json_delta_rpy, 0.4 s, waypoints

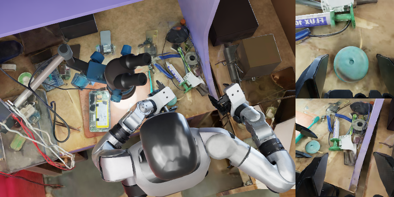R 164 -232 139, 79 29 -54, 34 -94 -1, 59. L 211 -93 15, 21 -73 -65, -97 -24 -4, 63. Camera -104 81 1288, 26 -7 -96, -27 -96 0

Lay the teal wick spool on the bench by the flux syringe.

{"right": {"position": {"x": 0.0, "y": 0.2, "z": 0.0}, "grip": 0.74}, "left": {"position": {"x": -8.1, "y": 0.6, "z": 37.1}, "rotation": {"roll": 0.0, "pitch": -0.4, "yaw": 0.1}, "grip": 0.78}}
